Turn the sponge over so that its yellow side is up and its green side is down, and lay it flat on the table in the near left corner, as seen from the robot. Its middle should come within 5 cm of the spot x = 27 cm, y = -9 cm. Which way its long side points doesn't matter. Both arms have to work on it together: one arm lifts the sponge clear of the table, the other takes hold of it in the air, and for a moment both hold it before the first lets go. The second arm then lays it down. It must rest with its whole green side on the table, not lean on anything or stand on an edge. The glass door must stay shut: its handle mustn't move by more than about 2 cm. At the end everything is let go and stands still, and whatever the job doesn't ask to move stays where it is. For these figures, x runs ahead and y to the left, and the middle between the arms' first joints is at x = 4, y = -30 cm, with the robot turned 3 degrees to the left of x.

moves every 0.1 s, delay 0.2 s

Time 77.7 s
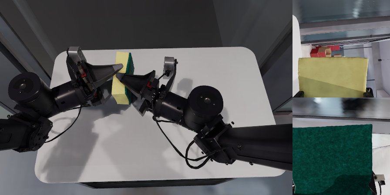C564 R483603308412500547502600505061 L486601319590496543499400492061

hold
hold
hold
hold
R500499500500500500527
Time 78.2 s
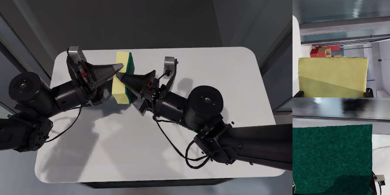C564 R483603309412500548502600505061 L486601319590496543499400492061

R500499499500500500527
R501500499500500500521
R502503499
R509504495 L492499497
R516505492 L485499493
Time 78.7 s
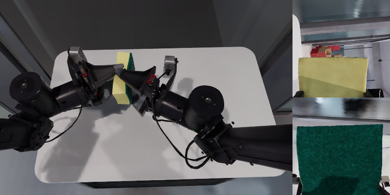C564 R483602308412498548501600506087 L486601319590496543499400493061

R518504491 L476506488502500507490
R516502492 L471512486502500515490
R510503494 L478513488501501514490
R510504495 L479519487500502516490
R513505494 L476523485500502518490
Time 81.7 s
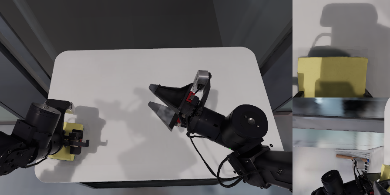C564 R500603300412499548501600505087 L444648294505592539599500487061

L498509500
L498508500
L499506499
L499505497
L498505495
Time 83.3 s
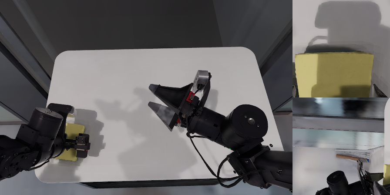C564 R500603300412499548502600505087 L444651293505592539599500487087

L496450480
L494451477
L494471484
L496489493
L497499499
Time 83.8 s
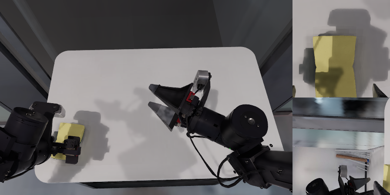C564 R500603300412499548502600505087 L444632286506591540599499487087

L499497502
L500497503
L500497503
L500497503
L500498502
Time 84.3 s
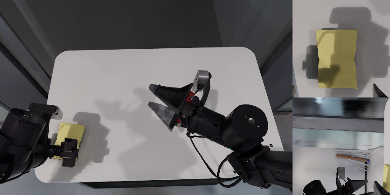C564 R500603300412499548502600505087 L443633285505592539599500488087

hold
hold
hold
hold
hold
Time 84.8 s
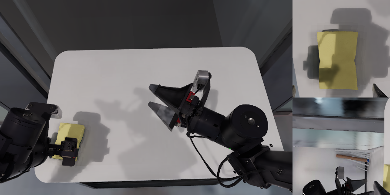C564 R500603300412499548502600505087 L443632285505592540599500488087

hold
hold
hold
hold
hold
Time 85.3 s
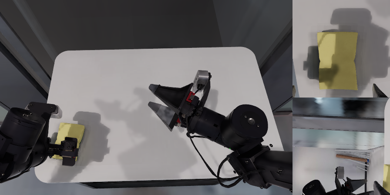C564 R500603300412499548502600505087 L443632285505592540599500488087

hold
hold
hold
hold
hold
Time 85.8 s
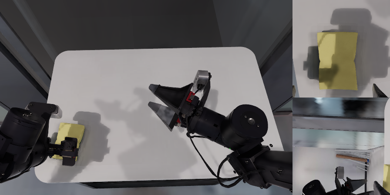C564 R500603300412499548502600505087 L443632285505592540599500488087

done
